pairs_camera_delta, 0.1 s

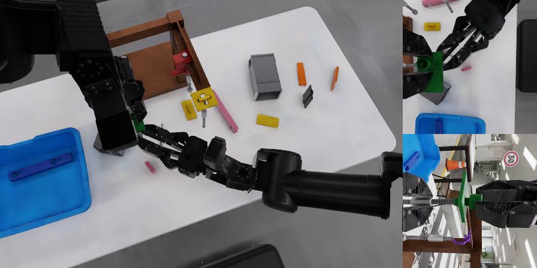R -139 2 657, -91 -38 14, 41 -86 32, 13. L -142 -33 570, 0 35 94, -94 32 -12, 22. Camera 817, 0 -35 -94

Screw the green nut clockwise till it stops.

R: rotation rx=+0.0 ry=+0.0 rz=+0.1 grip=-13 | L: position x=+0 y=+0 z=+0 rotation rx=+0.0 ry=+0.2 rz=+0.7 grip=-22
